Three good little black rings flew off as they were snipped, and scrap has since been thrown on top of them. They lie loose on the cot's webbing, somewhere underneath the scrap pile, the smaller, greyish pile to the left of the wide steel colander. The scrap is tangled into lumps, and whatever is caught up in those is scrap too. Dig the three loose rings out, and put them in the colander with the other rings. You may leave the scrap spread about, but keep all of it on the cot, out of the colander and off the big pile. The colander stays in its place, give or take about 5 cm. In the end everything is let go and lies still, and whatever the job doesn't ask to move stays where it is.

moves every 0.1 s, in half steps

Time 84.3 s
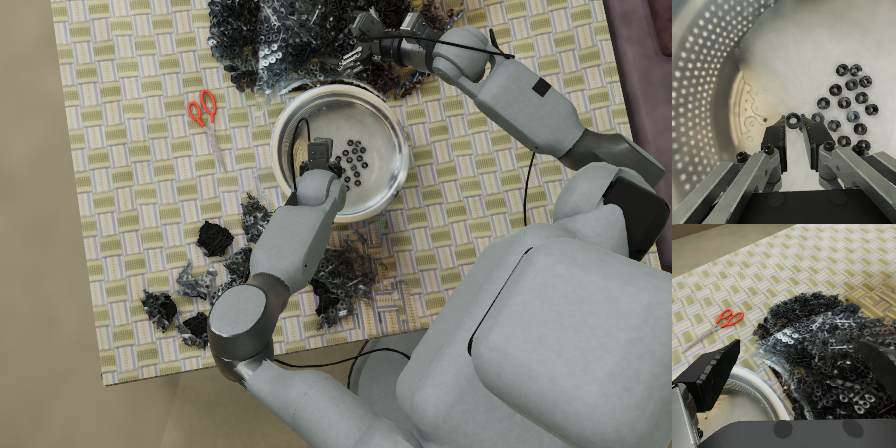C581 R500809391425556536544501590101e628773307 L495868340499591540600502498014e468744239

L495544516
L502522504500494494490
L500502506502498498514
L498500506502500500514
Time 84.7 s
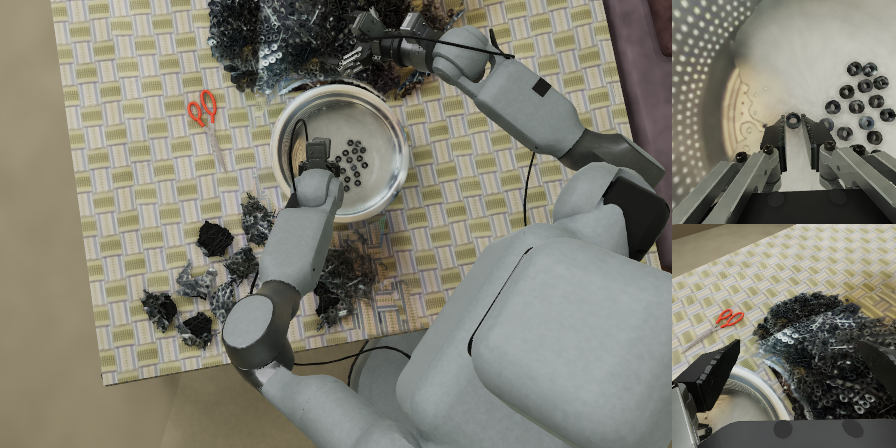C581 R500809391425556536544501590101e628773307 L495873341499591540600501500019e473753236

L502498504500500500512
L500498504
L500496504
hold
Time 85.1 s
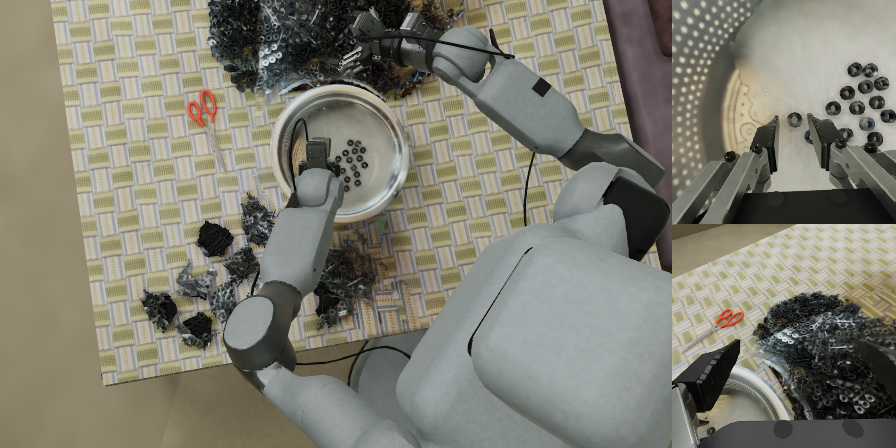C581 R500809391425556536544501590101e628773307 L495873341499592540600501500026e473754235

hold
L501472490
L501446478
L500410462
L501388450
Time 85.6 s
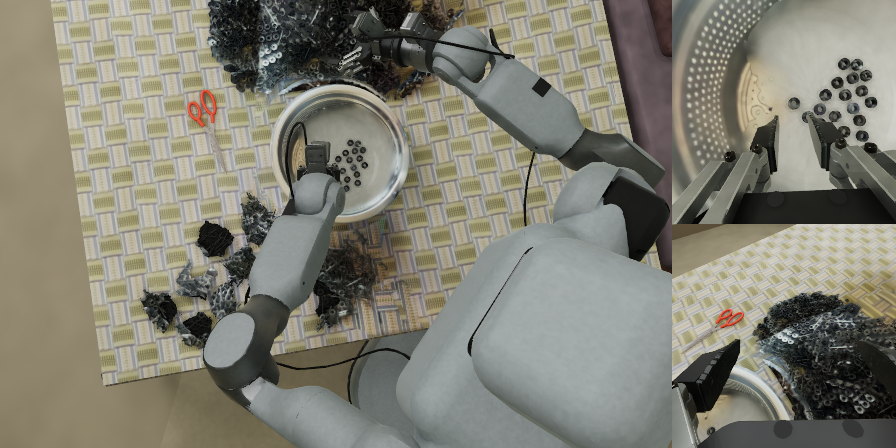C581 R500809391425556536544501590101e628773307 L494861334498592539600501501026e466750229

L510392429498504498540
L515406411492508498540e435436444
L520440389484512501540e443434455
L515464377480516505537
